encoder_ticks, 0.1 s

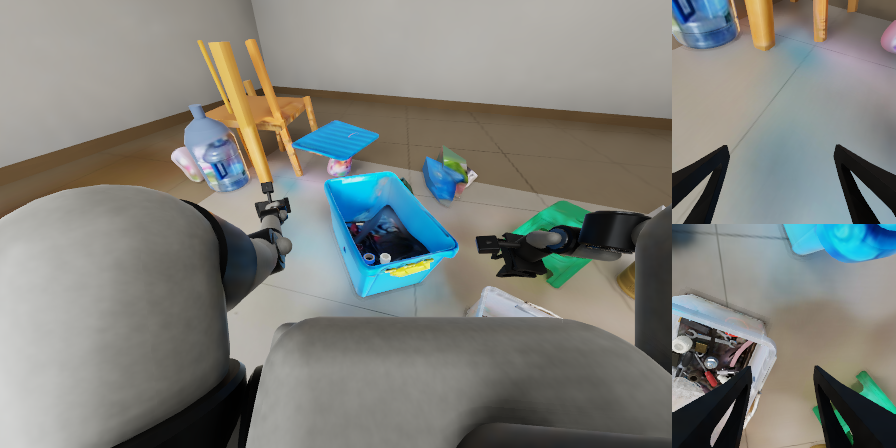R joints -45 100 -67 -120 6 17 -40, 356 -400 281, 16 2 -99, 97 -21 15, 52. L joints -30 -3 28 -40 -8 7 -2, 718 346 206, 85 24 -47, 27 -96 0, 89. Torso joints 15. Base. Camera 63 59 751, 70 1 -71, 1 -100 -1
1537,3184,1282,682,2111,2241,1597,52,1712,2016,2364,1590,1953,2125,2020,89,15,0,0,2048

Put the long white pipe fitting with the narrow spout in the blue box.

1552,3201,1272,697,2061,2181,1615,53,1712,2016,2364,1590,1953,2125,2020,89,15,0,0,2048
